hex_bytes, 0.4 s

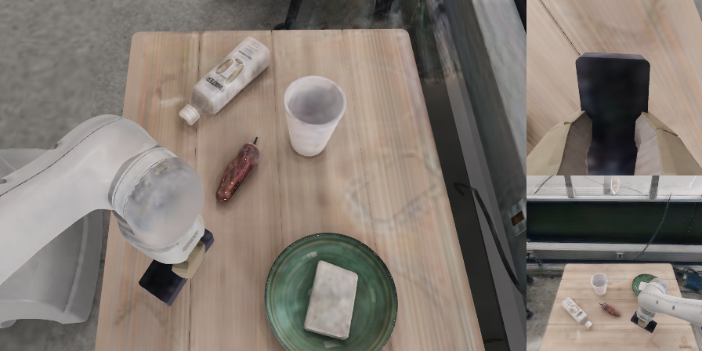R -127 653 193, 0 100 0, -86 0 50, 53. Camera 731, 0 89 45, 100 0 0

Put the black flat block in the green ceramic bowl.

76D6147037F980474ECFA
